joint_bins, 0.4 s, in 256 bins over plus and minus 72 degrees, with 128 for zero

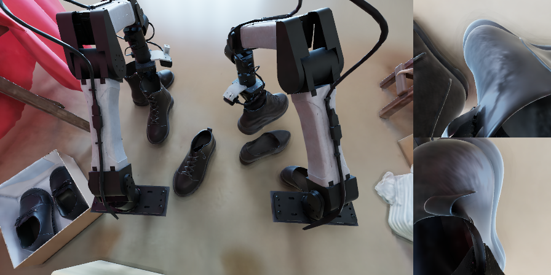R joints 23 141 110 -74 10 -106, 381 -115 142, -17 -27 -95, 74 60 -30, 5. L joints 4 145 125 -74 1 75, 467 280 171, -8 -2 -100, -95 -31 8, 8. Camera -73 9 705, 46 6 -89, 5 -100 -4

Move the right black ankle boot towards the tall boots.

128 128 128 128 128 128 0 128 128 128 128 128 128 0
